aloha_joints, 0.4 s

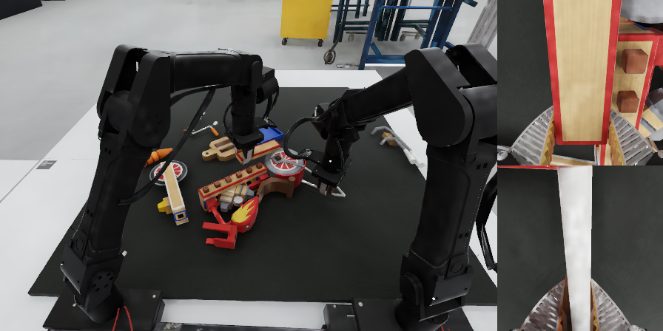R joints 19 108 66 -43 1 -37, 327 -185 37, 8 0 -100, 81 -59 6, 13. L joints -36 126 113 -74 -5 20, 363 45 118, 6 5 -100, -83 -56 -8, 31. Camera -195 -3 566, 75 4 -66, 4 -100 -1
[-0.626, 2.195, 1.964, -1.298, -0.083, 0.355, 0.34, 0.328, 1.892, 1.159, -0.759, 0.016, -0.644, 0.14]

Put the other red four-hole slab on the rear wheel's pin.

[-0.654, 2.120, 1.828, -1.199, -0.077, 0.316, 0.00, 0.328, 1.892, 1.159, -0.759, 0.017, -0.644, 0.00]
